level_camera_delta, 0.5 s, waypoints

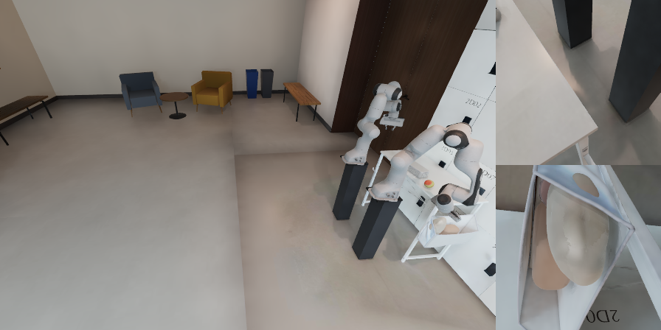R 1419 1190 1179, 63 71 33, -32 -16 94, 77. L 1435 990 2133, -16 90 -40, -89 4 45, 39. Camera 1206, 0 56 83, 100 0 0

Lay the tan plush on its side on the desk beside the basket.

R506530498499500500501 L500502504500501500501
